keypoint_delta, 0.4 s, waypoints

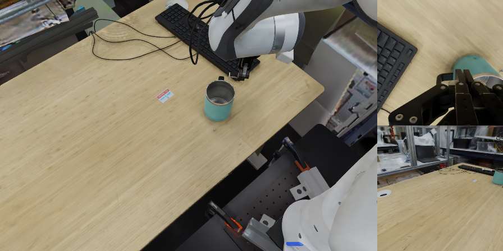R 161 693 522, 1 100 0, -19 0 -98, 5. Camera 842, 0 89 46, 100 0 0

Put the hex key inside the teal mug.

R453509467489501495505501504
